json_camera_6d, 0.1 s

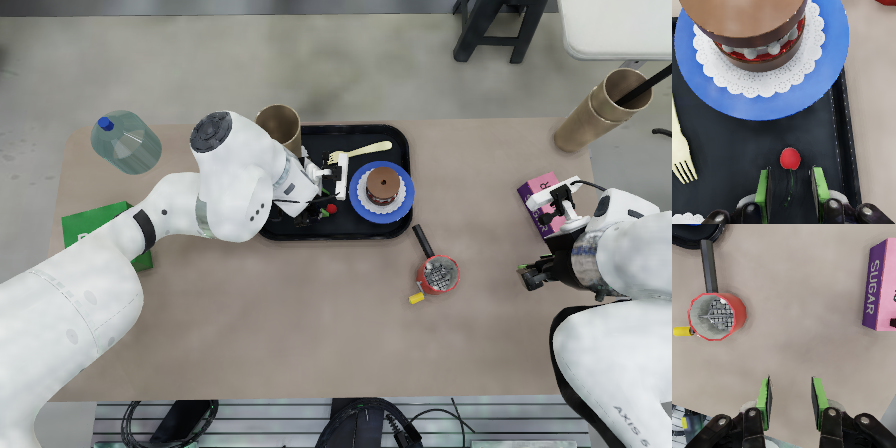R 334 71 689, -4 14 99, 92 -39 9, 40. L -28 -42 860, 42 24 88, -2 97 -26, 39. Camera 875, -1 -25 -97
{"right": {"position": [0.334, 0.071, 0.689], "rotation": [-0.395, -0.911, 0.115, 0.918, -0.387, 0.088], "gripper": 0.040}, "left": {"position": [-0.028, -0.042, 0.860], "rotation": [0.908, -0.089, -0.409, -0.022, 0.966, -0.259], "gripper": 0.039}}

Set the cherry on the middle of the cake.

{"right": {"position": [0.333, 0.071, 0.689], "rotation": [-0.396, -0.911, 0.116, 0.918, -0.387, 0.088], "gripper": 0.040}, "left": {"position": [-0.023, -0.039, 0.871], "rotation": [0.908, -0.094, -0.407, -0.015, 0.966, -0.258], "gripper": 0.044}}
